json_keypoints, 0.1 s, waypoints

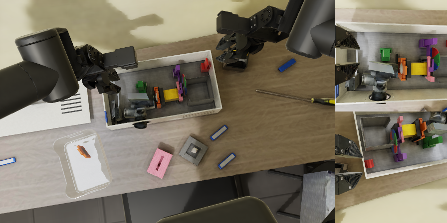R 500 -178 150, 8 39 -92, 98 -18 1, 28. L 448 152 153, -1 -22 -98, -100 0 1, 26. Camera 202 34 990, 16 -3 -99, -16 -99 0
{"right": {"points": [490.2, -224.0, 260.7, 476.8, -173.3, 150.1, 523.7, -182.0, 150.7]}, "left": {"points": [448.8, 178.0, 269.7, 425.1, 152.0, 152.6, 471.2, 152.1, 152.4]}}

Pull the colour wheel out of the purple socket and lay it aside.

{"right": {"points": [489.5, -208.1, 239.6, 472.5, -143.9, 136.8, 520.1, -149.3, 136.7]}, "left": {"points": [447.5, 176.6, 270.1, 425.4, 151.8, 152.6, 470.8, 152.0, 152.8]}}
